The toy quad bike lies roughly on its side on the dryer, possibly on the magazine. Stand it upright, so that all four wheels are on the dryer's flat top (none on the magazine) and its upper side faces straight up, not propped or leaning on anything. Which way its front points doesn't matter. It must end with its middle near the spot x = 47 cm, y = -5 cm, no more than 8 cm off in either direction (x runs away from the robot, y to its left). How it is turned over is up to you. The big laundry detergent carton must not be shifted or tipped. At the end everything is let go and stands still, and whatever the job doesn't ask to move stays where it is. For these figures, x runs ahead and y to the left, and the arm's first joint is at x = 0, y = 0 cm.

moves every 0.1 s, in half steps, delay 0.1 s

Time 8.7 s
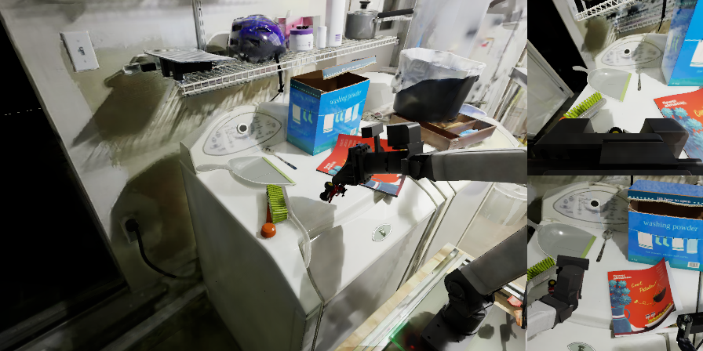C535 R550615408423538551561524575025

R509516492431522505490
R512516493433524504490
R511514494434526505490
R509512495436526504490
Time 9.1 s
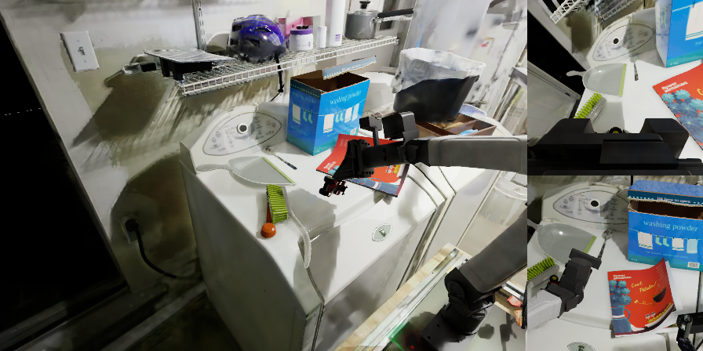C535 R550614409426548547567545559025

R510512497436528504490
R510512497436530504490
R512512495437530503490
R512514498437532503490
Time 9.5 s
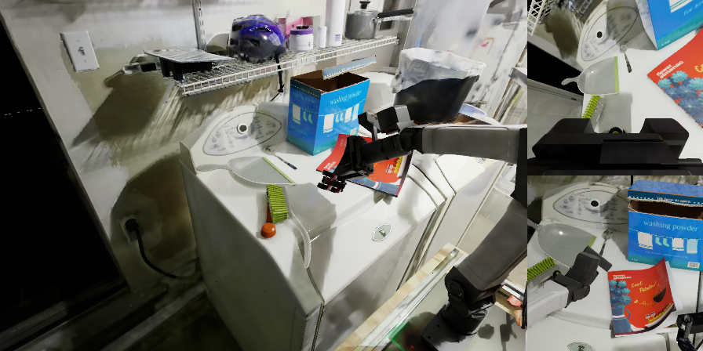C535 R550614410429557542571560538025

R512514498438532500490
R513514500438534500490
R513514500439534499490
R514516498439536499490
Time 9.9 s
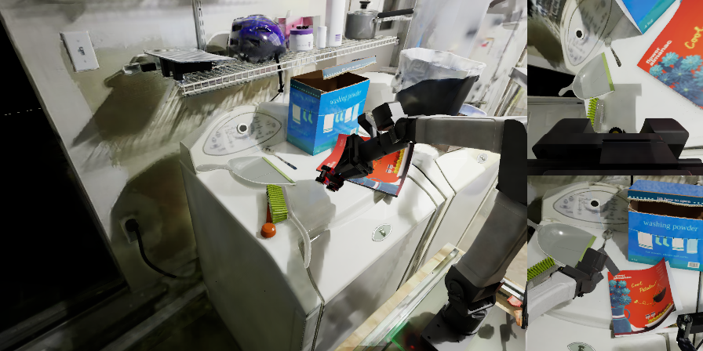C535 R550615412433565536572568512025

R514518498441536497490
R513518500439538496490
R514518501441538495490
R513516503442538496490
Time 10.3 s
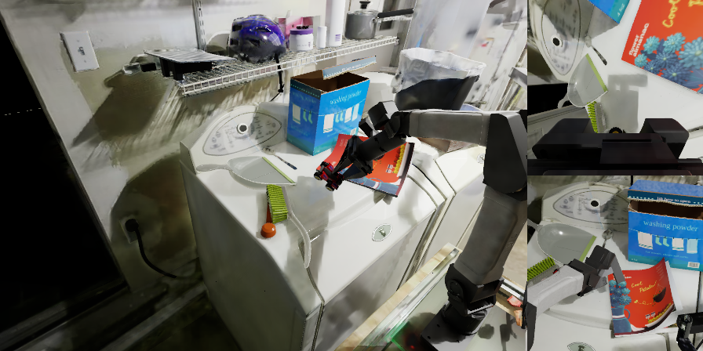C535 R551616413437572530571568484025

R514518501444540495490
R516518500442540493490
R514518501442540493490
R514520501444540492490
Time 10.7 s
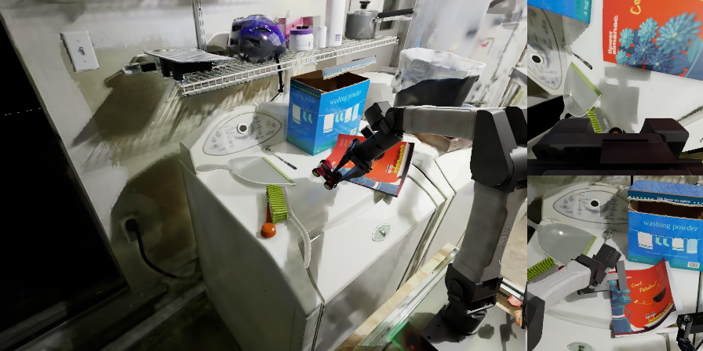C535 R551617415441577524567563461025

R514520501443540490490
R513524500443540490490
R514524501444540489490
R516526500444542489490
